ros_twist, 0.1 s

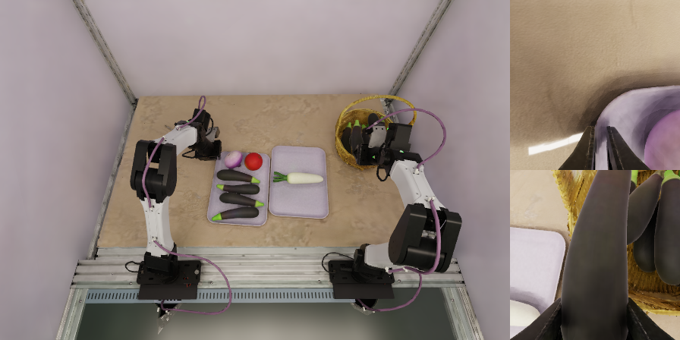R 368 -332 148, 63 17 -76, 8 -98 -15, 39. L 434 181 19, 17 -29 -94, -8 -96 28, 11. Camera -158 18 954, 49 1 -87, 0 -100 -1

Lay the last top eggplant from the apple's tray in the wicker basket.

right_twist: {linear: {x: 0.172, y: -0.060, z: -0.021}, angular: {x: 0.12, y: 0.09, z: -0.23}}
right_gripper: {position: 0.000}
left_twist: {linear: {x: 0.000, y: 0.000, z: 0.000}, angular: {x: 0.00, y: 0.00, z: 0.00}}
left_gripper: {position: 0.000}
